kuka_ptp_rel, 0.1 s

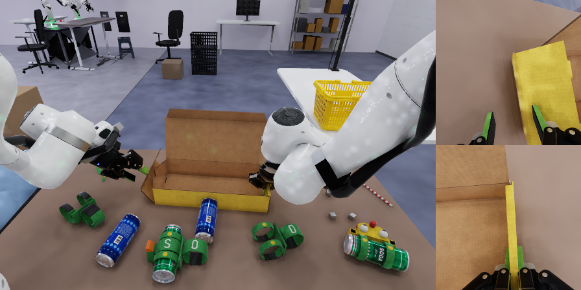R joints 40 7 -11 -139 -25 160 58, 491 -152 36, 34 -2 -94, -6 -100 1, 10. L joints 17 -1 -26 -143 -72 148 54, 513 273 70, 31 -56 -77, -5 -82 57, 58. Camera -113 2 595, 84 1 -54, 2 -100 1

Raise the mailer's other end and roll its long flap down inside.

R: GRIP(0.0)
L: PTP_REL {A1 -1.18, A2 -0.26, A3 -0.98, A4 0.12, A5 -0.63, A6 1.24, A7 -1.29}
